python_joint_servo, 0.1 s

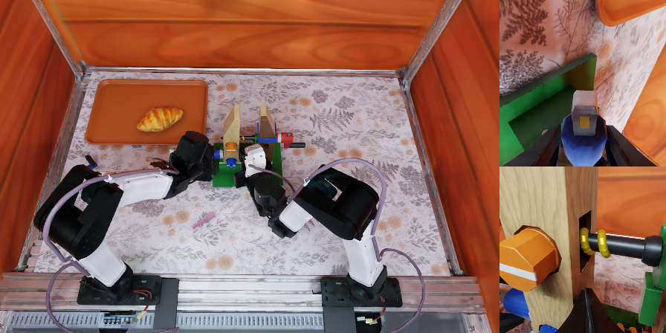R joints 53 117 37 77 29 3, 356 6 117, 92 38 -6, 38 -93 -1, 0. L joints -33 95 43 10 -7 -115, 367 92 75, 68 -31 -66, 71 4 70, 30. Camera -146 5 957, 48 -2 -88, 0 -100 3
right.servo_j([0.925, 2.049, 0.643, 1.340, 0.509, 0.050])
right.gripper.move(0.000)
left.servo_j([-0.581, 1.655, 0.753, 0.179, -0.115, -2.006])
left.gripper.move(0.030)

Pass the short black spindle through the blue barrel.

right.servo_j([0.939, 2.045, 0.642, 1.338, 0.481, 0.048])
left.servo_j([-0.582, 1.655, 0.757, 0.174, -0.118, -2.002])
left.gripper.move(0.054)
